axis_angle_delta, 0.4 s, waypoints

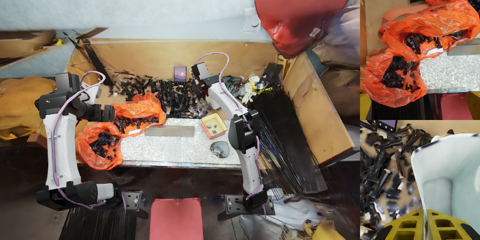R 546 -95 158, 62 -4 -78, 31 -90 30, 2. L 271 335 315, 45 -2 -89, -2 -100 1, 94. Camera -126 -3 936, 52 2 -85, 3 -100 -1

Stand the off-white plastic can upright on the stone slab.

right position: -9.3 5.7 7.8; rotation: -0.06 -0.16 0.99 23.1; gripper: 0.0
left position: 0.0 0.0 0.0
